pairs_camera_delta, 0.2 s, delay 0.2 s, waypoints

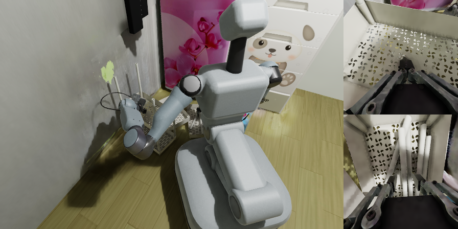R 258 19 1669, 0 60 80, 100 -1 0, 42. L -192 -23 1385, 22 8 97, 93 28 -24, 0. Camera 1299, 0 -67 -74

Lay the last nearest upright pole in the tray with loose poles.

R: position x=-5 y=-67 z=-76 rotation rx=+2.7 ry=-7.9 rz=-0.5 grip=+1 | L: position x=-1 y=+12 z=+2 rotation rx=-1.2 ry=-0.2 rz=-0.3
